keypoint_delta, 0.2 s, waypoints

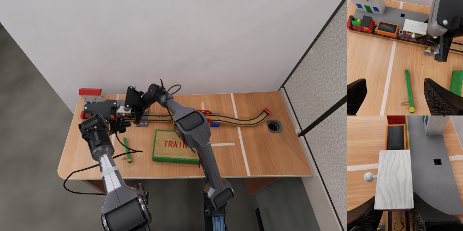R -202 866 521, -64 76 3, 5 0 100, 34. L -238 721 369, -9 89 45, 98 0 19, 71. Camera 921, 0 86 50, 100 0 0

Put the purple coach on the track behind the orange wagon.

R499500498500499514499499488 L500500500504500501496500499
